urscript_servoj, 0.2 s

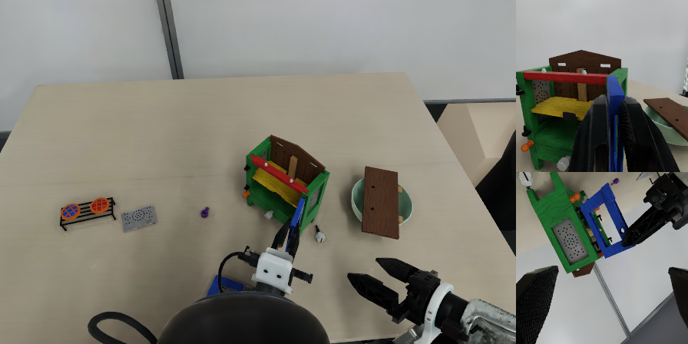R joints 48 -75 -53 -32 -78 -32 -27, 225 -184 181, 66 65 -38, -48 75 46, 80. L joints -25 6 -50 -10 -5 4 37, 308 -75 170, 89 -37 27, -38 -93 0, 9. Camera 19 2 671, 63 -3 -78, -2 -100 2
servoj([0.8358, -1.3149, -0.9211, -0.5605, -1.3548, -0.5655, -0.4654]) # right
rq_move(6) # right
servoj([-0.4396, 0.0981, -0.8709, -0.1778, -0.0904, 0.0722, 0.6481]) # left
rq_move(227) # left

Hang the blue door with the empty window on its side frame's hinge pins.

rq_move(4) # right
servoj([-0.4328, 0.1012, -0.8728, -0.1608, -0.0895, 0.0508, 0.6432]) # left
rq_move(255) # left
